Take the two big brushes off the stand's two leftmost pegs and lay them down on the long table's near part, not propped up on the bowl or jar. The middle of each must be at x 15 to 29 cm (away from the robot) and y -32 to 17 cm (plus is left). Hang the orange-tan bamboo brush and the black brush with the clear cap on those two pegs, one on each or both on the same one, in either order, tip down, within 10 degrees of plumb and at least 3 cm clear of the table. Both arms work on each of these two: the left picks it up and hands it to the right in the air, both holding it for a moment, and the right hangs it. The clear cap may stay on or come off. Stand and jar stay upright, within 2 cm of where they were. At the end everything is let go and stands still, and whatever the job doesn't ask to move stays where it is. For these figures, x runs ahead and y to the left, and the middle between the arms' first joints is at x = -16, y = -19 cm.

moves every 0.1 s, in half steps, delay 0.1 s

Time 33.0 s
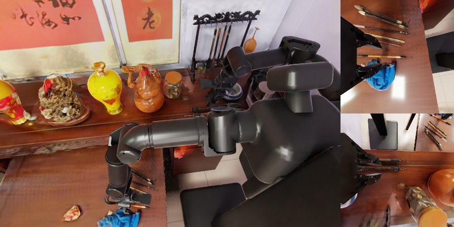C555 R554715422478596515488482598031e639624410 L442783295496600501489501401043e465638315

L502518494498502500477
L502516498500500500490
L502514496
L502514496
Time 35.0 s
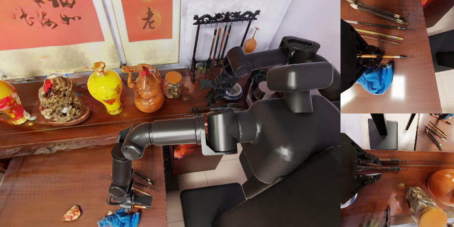C555 R554715422478596515488482598031e639624410 L443788294497600500487499401009e466645319

L496480504
L496480506
L498474502
L494476502
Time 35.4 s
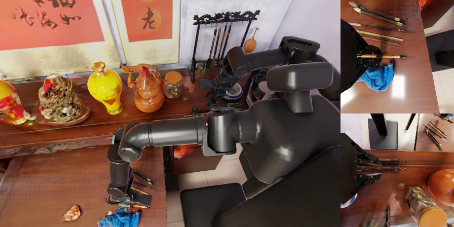C555 R554715422478596515488482598031e639624410 L443783293497600499487499401009e465639316

L496490506
L498498506
hold
hold
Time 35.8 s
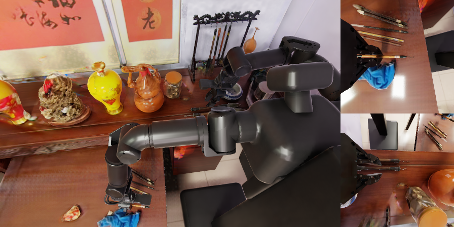C555 R554715422478596515488482598031e639624410 L443782294496600500488499401009e465636313

hold
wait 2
L500498502500498500492e500498498
L499498508500492502492e500494494
L499496518502484502492e499488490
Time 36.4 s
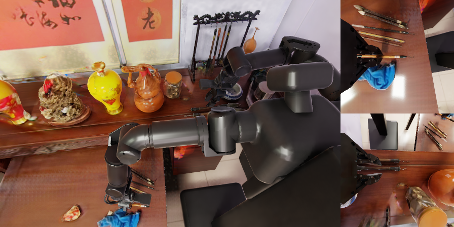C555 R554715422478596515488482598031e639624410 L442781295495600500492500400009e465635312

L500494530502476502492e499484484
L505490533500470502492e500478478
L515486543502464498492e502476470
L523484562504460494492e505476462
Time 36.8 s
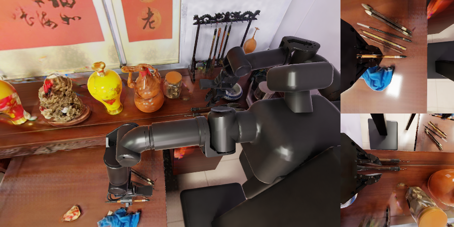C555 R554715422478596515488482598031e639624410 L443779300495600498512498401009e465632308

L538482581507456491492e507478456
L553476596511454485492e510482451
L568468608512454477492e514486447
L583456619514454469492e519494441
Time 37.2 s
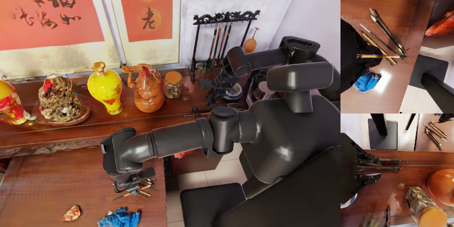C555 R554715422478596515488482598031e639624410 L455775315508600501543497410009e467629299

L597440640519458461492e523502440
L607422649522464454492e527512438
L614400657528470450492e531522438
L616376662532476446492e535530441
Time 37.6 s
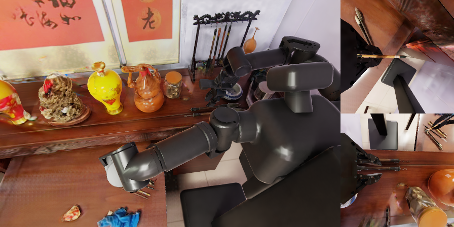C555 R554715422478596515488482598031e639624410 L478759343538591519564489424009e472630287

L614352651534486445492e538538445
L607334639538494447492e540546451
L601320618542500447492e541552457
L591314593544506451492e543556465
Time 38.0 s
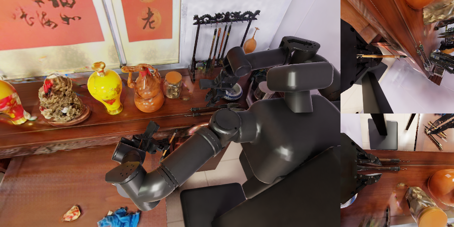C555 R554715422478596515488482598031e639624410 L502726369569561540561480424009e480638277

L579314568544512455492e542560473
L567320543543516461492e540560481
L554338522541518467492e537556487
L546358504538518473492e535550493
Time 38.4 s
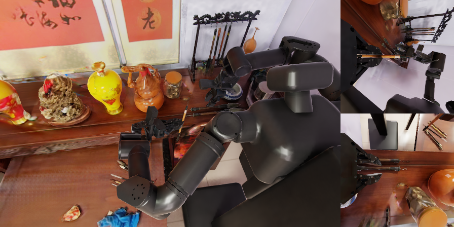C555 R554715422478596515488482598031e639624410 L517690377587524543546487412009e487649273

L537382495534516479492e531544494
L527406488527512484492e526536498
L519434489521510490492e518526499
L511464493512506495492e510516501
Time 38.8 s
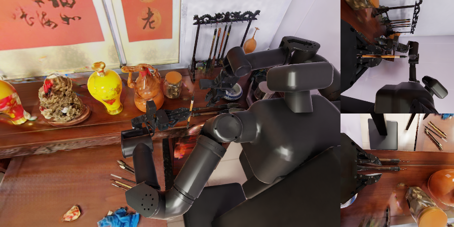C555 R554715422478596515488482598031e639624410 L523670375593505536536500407009e492656272

L504484498506502498492e504508500
L502494498
hold
hold
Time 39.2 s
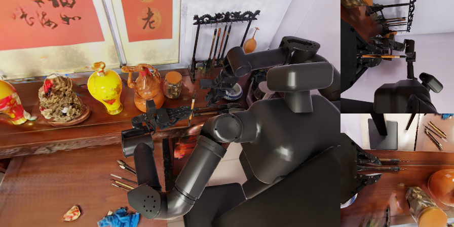C555 R554715422478596515488482598031e640624410 L523668375593504536536502407009e493657272

hold
R496500498498500504500e506504500
R483504487495498512500e516512501
R462506471492496521500e526526502
R447504454490494529500e534540501
R437496439487492539500e546552500
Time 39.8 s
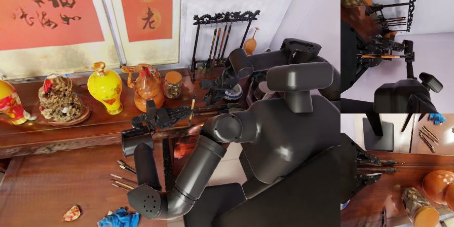C555 R547715418464593510488485598031e645629410 L523668375593504536536502407009e493657272

R431482428484492547500e557560494
R434464419482492551500e565564489
R439442413482494555500e568568481
R449422412481494559500e572568476
